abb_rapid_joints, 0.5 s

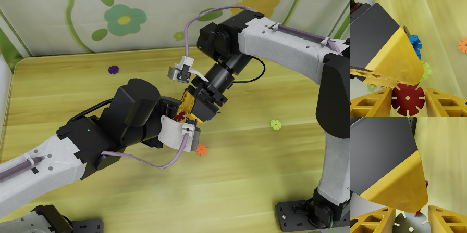R joints 32 119 94 -80 -61 -58, 222 1 164, -58 68 -46, 72 15 -68, 31. L joints -50 69 41 -9 6 66, 221 24 171, 43 -67 -61, -69 19 -70, 31. Camera -54 79 736, 43 -8 -90, -9 -99 4
T_ROB_R: MoveAbsJ [32.2,118.8,93.6,-80.2,-61.0,-57.8], vmax, fine, tool0;
T_ROB_R: g_MoveTo 30.7;
T_ROB_L: MoveAbsJ [-49.7,69.4,41.0,-9.2,6.4,66.0], vmax, fine, tool0;
T_ROB_L: g_MoveTo 31.1;

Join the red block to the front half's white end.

T_ROB_R: MoveAbsJ [32.1,118.9,93.6,-80.3,-61.0,-57.9], vmax, fine, tool0;
T_ROB_R: g_MoveTo 19.7;
T_ROB_L: MoveAbsJ [-51.2,70.5,41.7,-8.7,5.2,64.9], vmax, fine, tool0;
T_ROB_L: g_MoveTo 20.3;
